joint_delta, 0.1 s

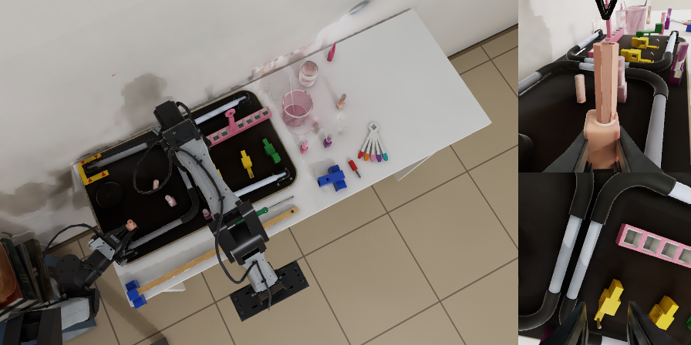R joints 4 112 101 -69 2 -17, 409 -225 133, 16 -3 -99, 35 -93 9, 32. L joints -21 107 24 68 43 15, 314 10 83, 42 -89 -19, -91 -41 -9, 19. Camera 15 -224 1249, 23 -12 -97, -45 -89 0

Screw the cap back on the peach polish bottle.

R536551537459493485500 L500500500500500500491
